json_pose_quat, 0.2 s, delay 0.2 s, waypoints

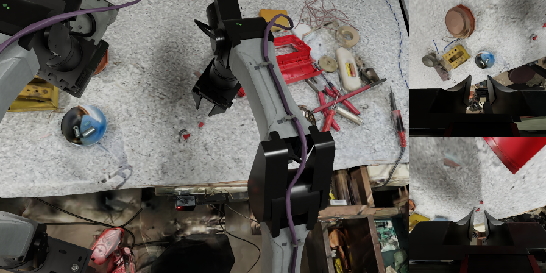R 379 2 62, 9 5 -100, -26 -96 -7, 24. L 285 243 177, 36 2 -93, -19 -98 -9, 40. Camera -2 -3 843, 37 -1 -93, 28 -95 13
{"right": {"position": [0.379, 0.002, 0.062], "rotation": [0.031, -0.990, 0.131, -0.039], "gripper": 0.024}, "left": {"position": [0.285, 0.243, 0.177], "rotation": [0.028, -0.978, 0.104, -0.179], "gripper": 0.040}}

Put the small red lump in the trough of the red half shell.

{"right": {"position": [0.371, 0.004, 0.036], "rotation": [0.021, -0.991, 0.128, -0.019], "gripper": 0.025}}
